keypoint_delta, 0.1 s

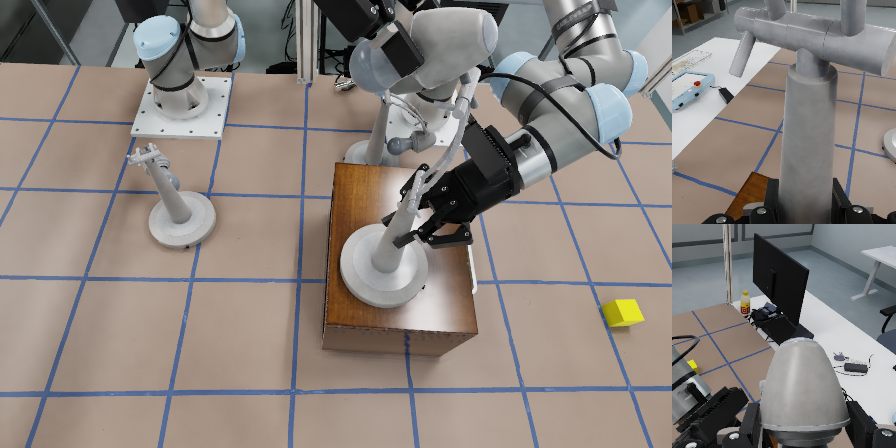R 88 188 281, 66 53 -54, -56 -13 -82, 61. L 121 475 265, -81 50 -32, -36 1 93, 35. Camera 825, 6 87 50, 100 -7 0

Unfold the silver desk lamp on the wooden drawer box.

R499501500513500517491494482 L500500500492500521508499479
